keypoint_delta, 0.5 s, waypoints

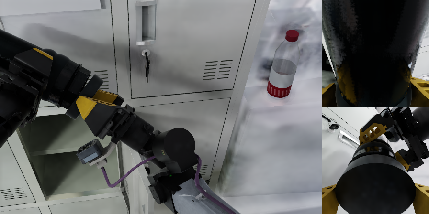R -118 482 449, -82 -49 30, 7 -60 -79, 86. L -198 442 469, 27 9 96, 40 -92 -3, 74. Camera 1112, 3 74 67, 100 -3 0

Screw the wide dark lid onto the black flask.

R503483514489492452485540518 L500501500483538502516463499
